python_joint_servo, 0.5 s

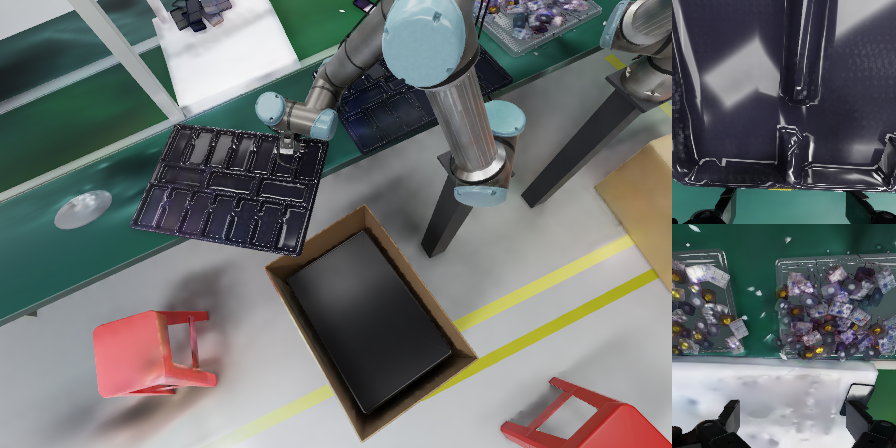R joints 44 -127 110 -96 -71 -42, 372 -373 425, 48 -3 -88, 0 100 -3, 87. L joints 136 -64 115 -146 -115 81, 362 718 8, 35 -24 -91, 57 82 0, 88. Camera -348 822 918, 38 -6 -92, -42 -90 -11
right.servo_j([0.773, -2.216, 1.928, -1.670, -1.242, -0.734])
right.gripper.move(0.087)
left.servo_j([2.380, -1.112, 2.013, -2.543, -2.001, 1.409])
left.gripper.move(0.088)

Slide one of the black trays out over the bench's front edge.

left.servo_j([2.398, -1.108, 2.002, -2.509, -2.005, 1.462])
